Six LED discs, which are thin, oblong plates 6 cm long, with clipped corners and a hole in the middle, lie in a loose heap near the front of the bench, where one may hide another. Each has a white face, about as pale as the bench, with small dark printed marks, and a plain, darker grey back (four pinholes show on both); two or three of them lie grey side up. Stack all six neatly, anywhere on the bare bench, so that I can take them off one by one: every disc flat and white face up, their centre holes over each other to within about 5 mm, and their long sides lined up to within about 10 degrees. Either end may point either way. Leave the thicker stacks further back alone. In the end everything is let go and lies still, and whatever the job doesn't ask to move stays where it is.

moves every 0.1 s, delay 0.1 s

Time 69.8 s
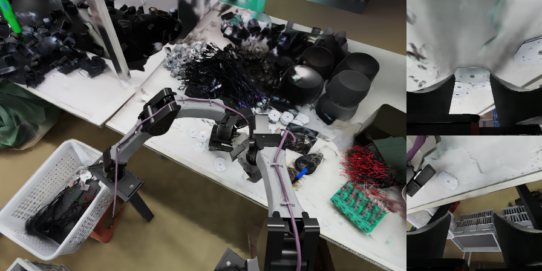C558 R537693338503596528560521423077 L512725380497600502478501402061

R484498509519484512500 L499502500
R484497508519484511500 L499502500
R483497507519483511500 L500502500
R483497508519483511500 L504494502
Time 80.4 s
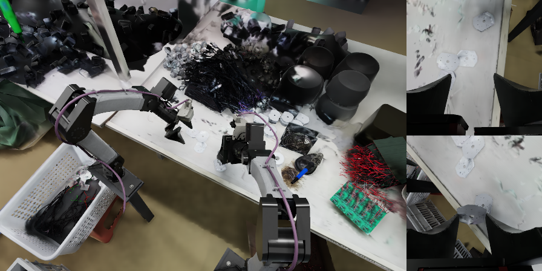C558 R520704357456571555590536525047 L487702378575560471467496406076

R505505507490500485490 L489510526497484522500
R505505507490500485490 L488511526497483522500
R505505507489500486490 L487511525497483523500
R504506506489500486490 L487511524498483523500
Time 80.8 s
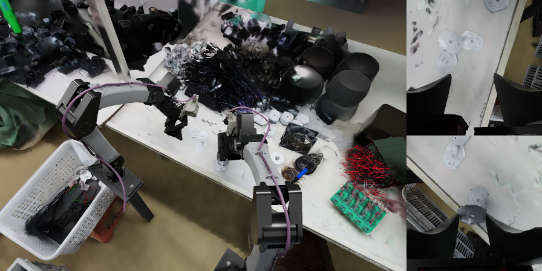C558 R520707357467585541594526520047 L483704383562575478482487403076

R504506506489500487490 L487511524499483523500
R504505505488500487490 L488511523499483523500
R504505505488500487490 L488511522500483523500
R503506506488500487490 L488511522501483524500
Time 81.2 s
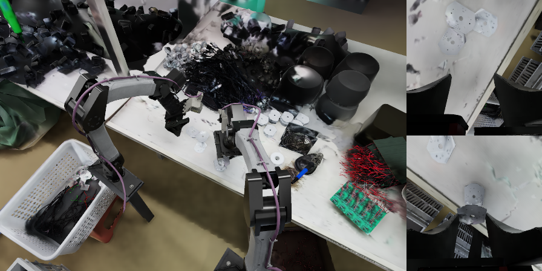C558 R521709358479595525597516517047 L478707389545588485500483401076

R503506505488500487490 L487511521502483524500
R503506504487501488490 L488511521502483524500
R503504504492501492490 L492509515502487517500
R503504504494502493490 L494509514503488515500
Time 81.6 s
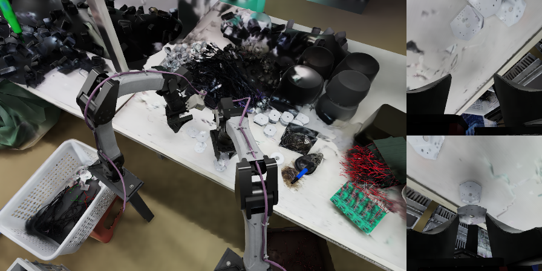C558 R521712358491599509598507518047 L473709395526596491518486403076

R502502501493502493490 L494508512503489515500
R501503501492502493490 L495508513503490515500
R500504501495502495490 L497508510502492511500
R500506501498502497490 L497507509502493510500
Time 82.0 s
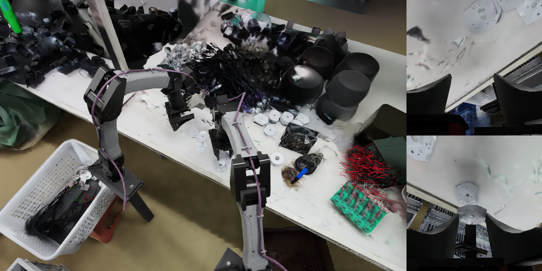C558 R522713359498600501598501518047 L471711398513599495528491404076

R499505500 L497506508502493510500
R498506499 L497507509502492511500
R497508497 L497508510503492512500
R497509497 L498508509503493511500
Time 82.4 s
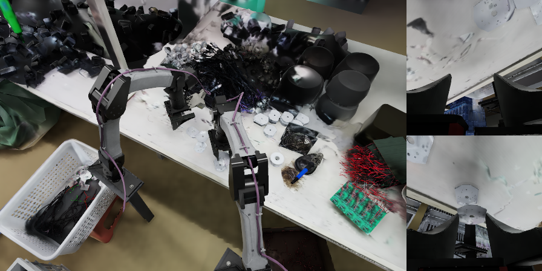C558 R521714359500600501598500518047 L469711400504600496534495406076

R498509495497502500490 L500507506502495507500
R500508493497502499490 L501505504501496505500
R500508494497502499490 L502504503501498503500
R500507494497502500490 L503505503501498502500
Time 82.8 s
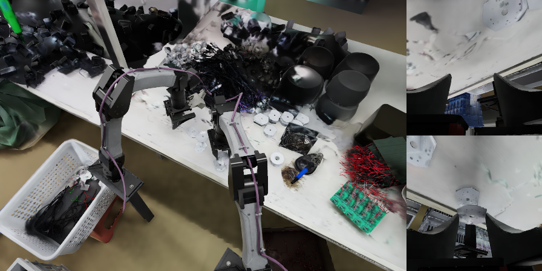C558 R521715360500600501598499517047 L468712401499600498538498407076

R500506494497502500490 L503505502
R500506494497501500490 L502505501
R500504496 L502503501
R499502498
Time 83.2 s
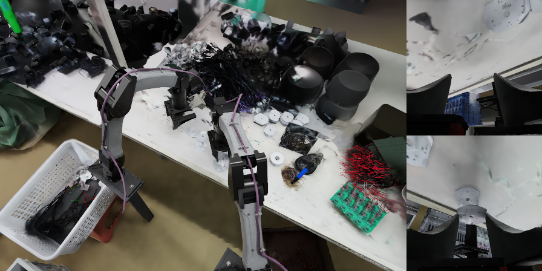C558 R521716359501600500599499516047 L468713401497600498539499408076

hold
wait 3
R497506500
R495511501
R495515500
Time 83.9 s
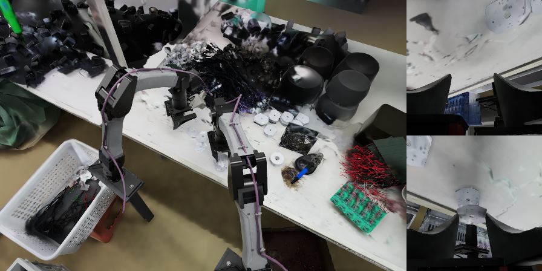C558 R521717359501600499599499516047 L468713401496600498540500408076

R496515499
R497512499
R498507500
R499507501
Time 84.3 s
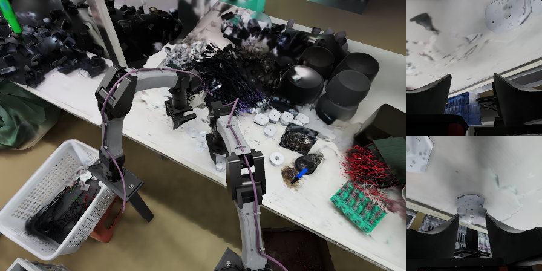C558 R519721358501600498599499517047 L468713401496600498540500408076

R500509501
R500510500
R500510499
R500507500
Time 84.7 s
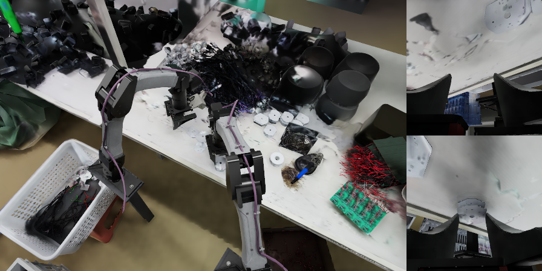C558 R519723359501600499599499516047 L468713401496600498540500408076

R500504500
R500502501
hold
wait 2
R500501500501501500520
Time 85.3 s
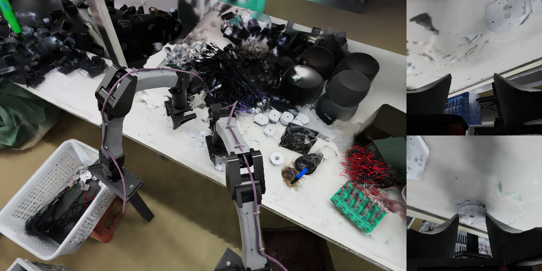C558 R519724359501600499599499516047 L468713401496600498540500408076

R500501500500501500520
R500500499500500500514
R500498500
hold
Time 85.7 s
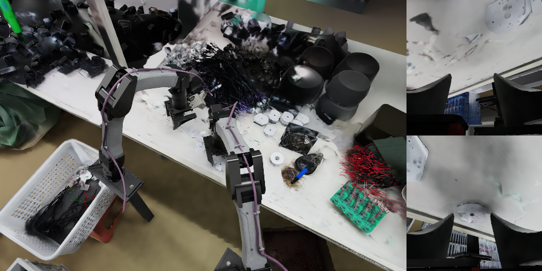C558 R519725359501600499599499516066 L468713401496600498540500408076

hold
R499490505
R498481510
R497470514502506500500
R497465516503512500500
R506466502504514500500
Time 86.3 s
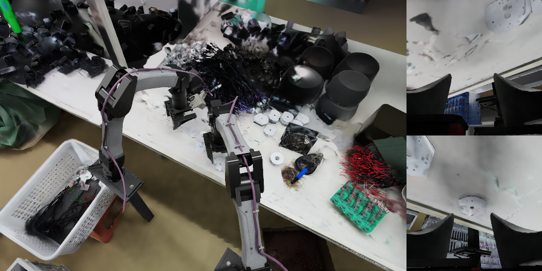C558 R519719360501600497599499514066 L468713401496600498540500408076

R516471492505513500500
R523469479504511500500
R521466489507509500500
R524465490509508500521 L505497499500504500500
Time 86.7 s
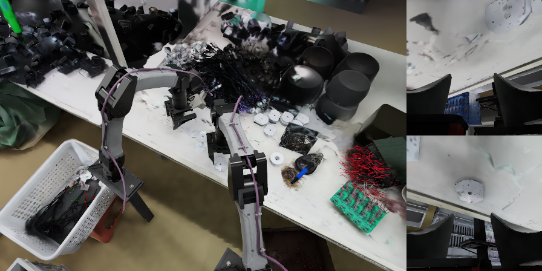C558 R521714354502600495600499503066 L468713401496600498540500408076

R527470484508508499521 L511495497499508500500
R533472475505509499512 L515493496499512500500
R527475484506508499500 L511494497500510500500
R527476484507507499500 L511496497500512500500
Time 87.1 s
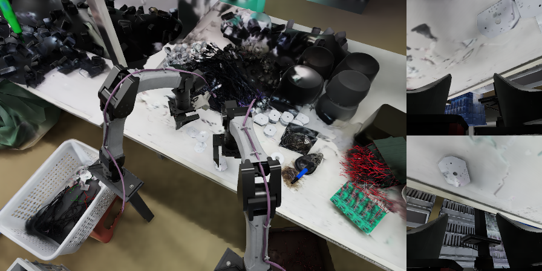C558 R528708348501600498600499496086 L472712401497600499533500406076

R529478480507507498500 L513496497499513500500
R534476473506508498500 L516497496499516500500
R528478483506507498500 L511498497499513500500
R528478483507506498500 L511498497499513500500
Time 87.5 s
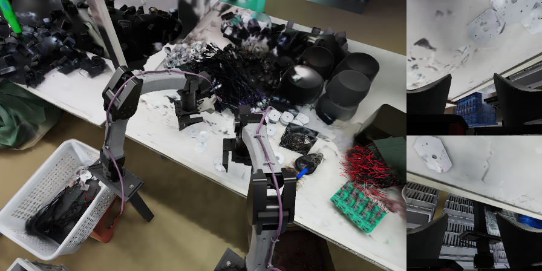C558 R536704340501600501599499488086 L477711399497600499521500402076

R529481479506506498500 L512498497499514500500
R534480472506507498500 L516498496500516500500
R527481482506505498500 L512498496499513500500
R527481482506505498500 L512499496499513500500
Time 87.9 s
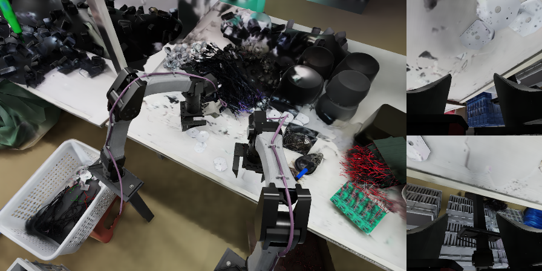C558 R544700332502600503598499479086 L482711398497600499508499400076

R529483478505505498500 L513499497499514500500
R534483471506506498500 L516500495499517500500
R526484480506503498500 L511500496499513500500
R525484480506503498500 L511500497499513500500
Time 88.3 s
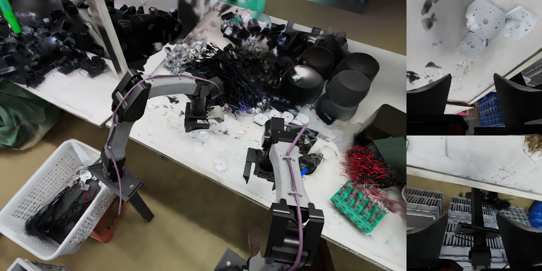C558 R552696324503600506596499472086 L487712396497600499494499400076

R527486477505504499500 L513500497499514500500
R531485472505505499500 L517501496499516500500
R522486480505503499500 L512501496499513500500
R511489489504499499500 L515502495499516500500
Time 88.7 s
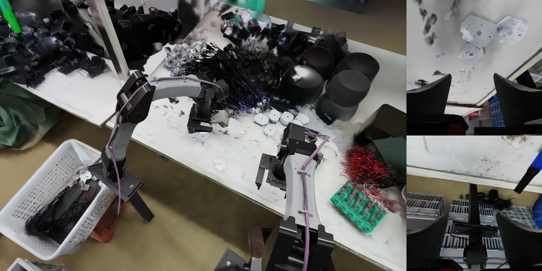C558 R561693317505599509594499465086 L492712395498600500481499402076

R503494495 L518503495499518500500
R502495496 L516503495499517500500
R502495496 L512506495499516501500
R502495496 L509507498499515500500
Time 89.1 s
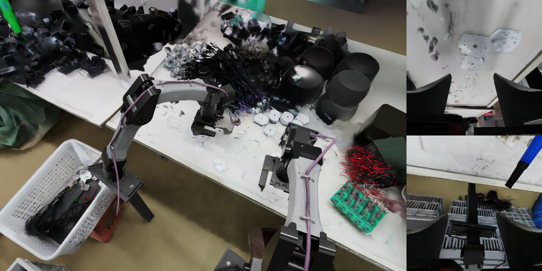C558 R562692316505599511594499465086 L497714393498600500466499406076

R501495497 L510508499499514500500
R500497498 L508507498499513500500
L507504499499510500500
L506504500500507499500
